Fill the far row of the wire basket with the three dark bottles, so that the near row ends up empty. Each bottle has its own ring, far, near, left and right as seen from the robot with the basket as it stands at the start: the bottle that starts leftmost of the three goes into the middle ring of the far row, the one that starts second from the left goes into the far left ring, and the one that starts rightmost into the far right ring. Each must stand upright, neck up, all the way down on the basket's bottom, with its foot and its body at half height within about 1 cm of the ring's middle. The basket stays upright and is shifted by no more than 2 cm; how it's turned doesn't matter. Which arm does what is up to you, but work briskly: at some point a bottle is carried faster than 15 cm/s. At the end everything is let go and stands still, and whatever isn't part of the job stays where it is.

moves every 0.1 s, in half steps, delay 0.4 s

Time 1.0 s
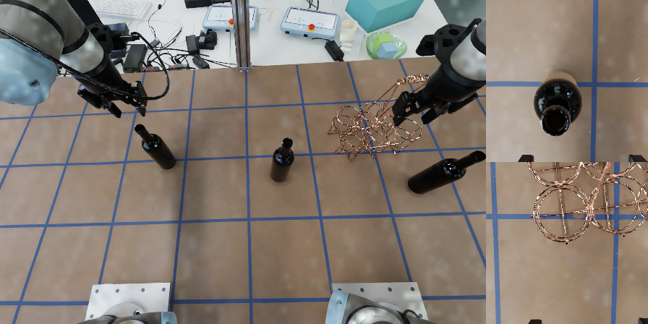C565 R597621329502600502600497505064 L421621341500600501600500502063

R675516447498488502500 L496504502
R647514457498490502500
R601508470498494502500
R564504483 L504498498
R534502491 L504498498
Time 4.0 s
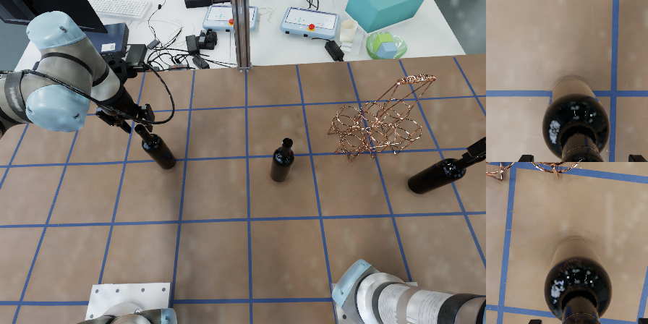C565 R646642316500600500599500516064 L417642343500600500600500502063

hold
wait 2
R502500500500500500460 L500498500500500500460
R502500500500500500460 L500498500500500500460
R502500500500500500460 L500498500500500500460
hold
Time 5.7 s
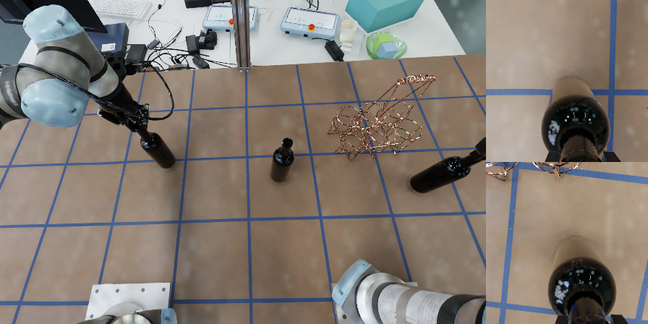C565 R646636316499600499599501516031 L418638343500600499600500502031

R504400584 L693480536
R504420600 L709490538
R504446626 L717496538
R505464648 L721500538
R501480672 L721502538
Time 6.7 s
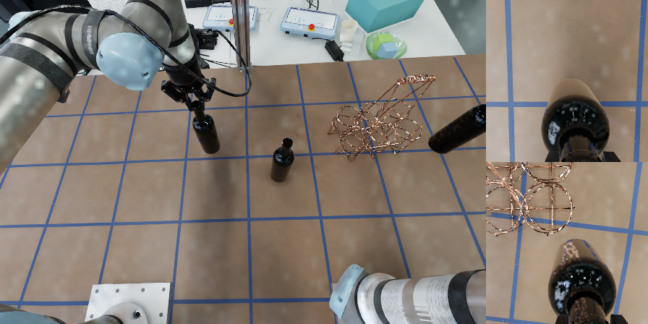C565 R648609344500600500599500516031 L469628353500600500600500502031

R429502633 L594562516
R418502606 L562570511
R415502574 L536564507
R415502548 L520556504
R435502529 L510542500
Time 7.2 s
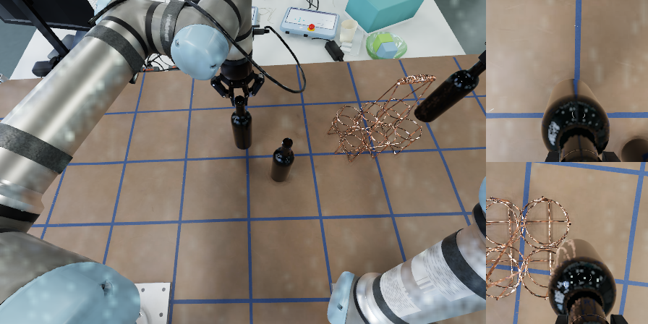C565 R643608371500600500599500516031 L495633357500600499600500502031

R456500515 L504528500
R476500508 L502518500
R488500504 L500512500
R494500502 L500508500
R496500502 L500506500
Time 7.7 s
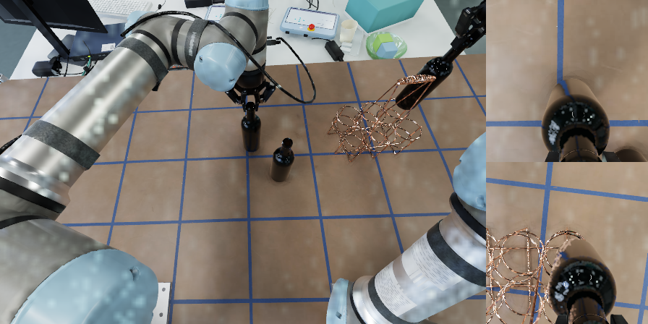C565 R632609380500600500599500516031 L499640358500600500600500502031

hold
hold
hold
hold
hold
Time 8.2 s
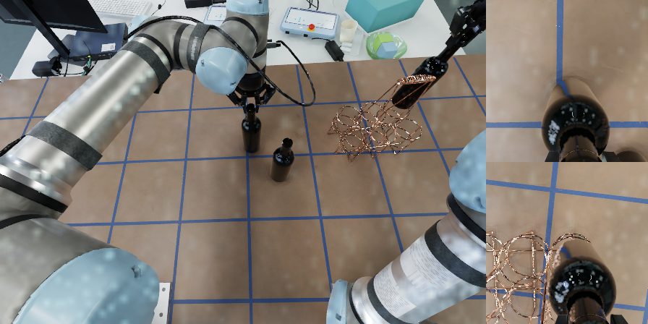C565 R630609381500600500599500516031 L499642358500600500600500502031

R496506494 L500498500500500500533
R494514486 L500498500500500500533
R492522484 L500498500500500500533
R490524482 L500498500500500500533
R492528486 L500472500500500500530
R494532488 L500446500500500500515
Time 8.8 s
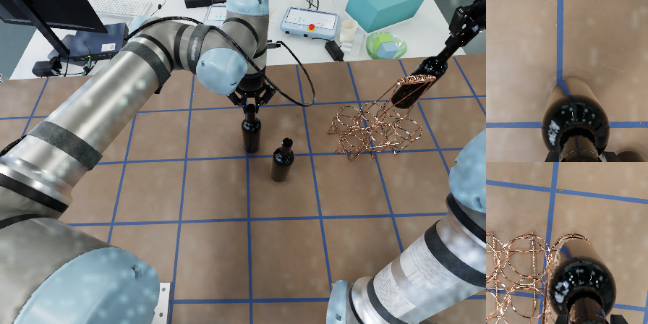C565 R630609381500600500599501516031 L499642358500600500600500502031

R496534492 L492420500
R496534496 L484402498
R498544498 L460400495
R498552498 L438406495
R500568498 L398426490
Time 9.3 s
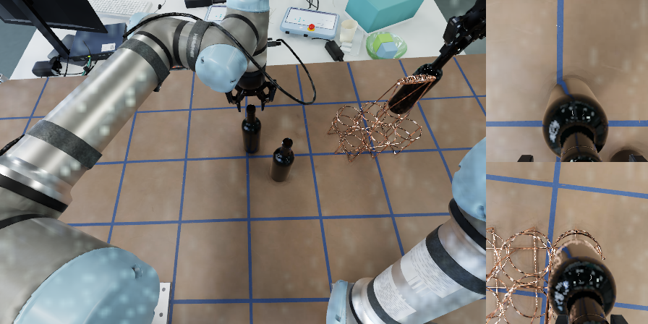C565 R629614378500600500599501516031 L499639358500600499600500502063

R500584498 L362442487
R500594498 L324460483
R500602498 L296472480
R500594498 L278480478
R500584498 L268482476
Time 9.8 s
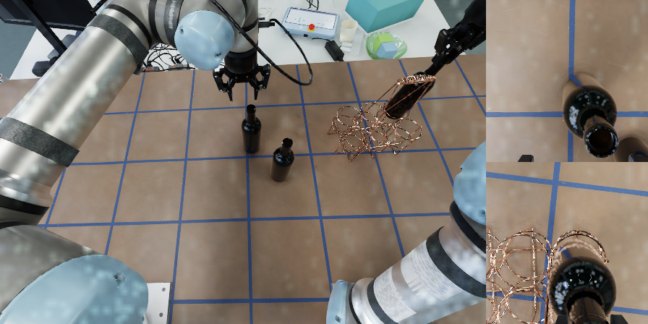C565 R628622378500600500599501516031 L490626357500600499600500502063

R500566500 L272486476
R500552500 L276486476
R500534500 L310488478
R500522500 L340490481
R500512500 L390494486
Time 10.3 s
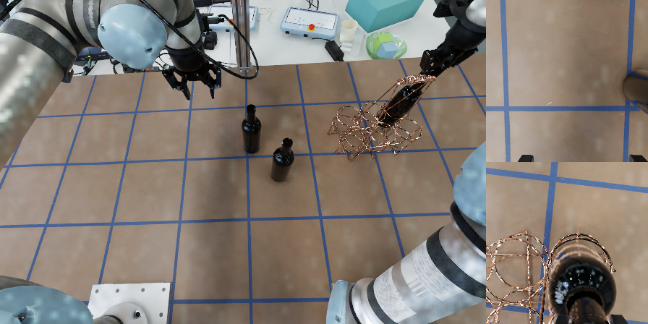C565 R628636378500600500599500516031 L459622355500600499600500502063

R500506500 L432496491
L462498495
L482498498
L492498498
L496498498
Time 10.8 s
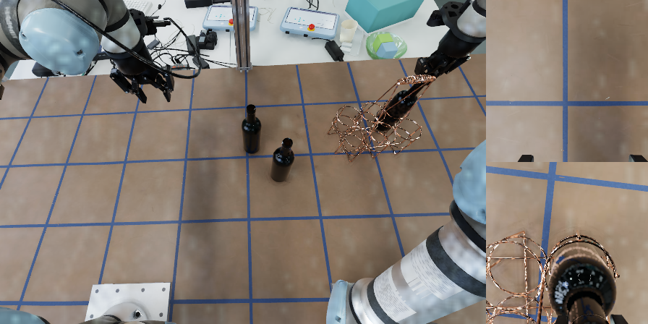C565 R629640378500600500599500516031 L434621352500600499600500502063

hold
hold
hold
hold
hold
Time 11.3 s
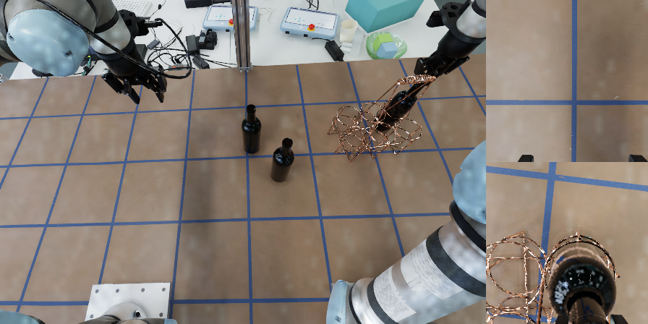C565 R629640378500600500599500516031 L432620352500600499600500502063

hold
R500500500500500500534
R500500500500500500534
R500500500500500500534
R500500500500500500534
R500500500500500500533
R500500500500500500518
hold
